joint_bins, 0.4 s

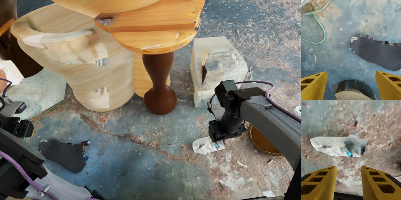R joints 10 89 61 -63 0 -6, 253 -187 91, -1 0 -100, 27 -96 0, 34. L joints 55 109 102 -76 0 52, 217 547 171, 7 11 -99, 7 -99 -11, 70. Camera -4 13 712, 56 9 -82, 5 -100 -8

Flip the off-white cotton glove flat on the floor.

139 135 121 141 145 154 95 128 128 128 128 128 128 192
